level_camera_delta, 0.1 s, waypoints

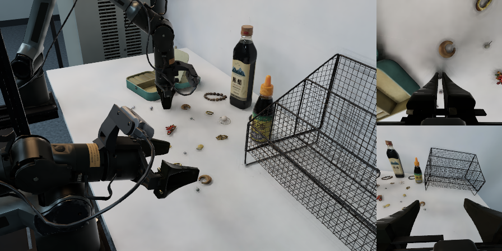R -21 357 459, 86 30 42, 47 -13 -87, 100. L -66 494 912, 0 100 0, 16 0 -99, 7. Camera 507, 0 53 85, 100 0 0

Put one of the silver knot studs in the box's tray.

R500500500 L500450500500489495496
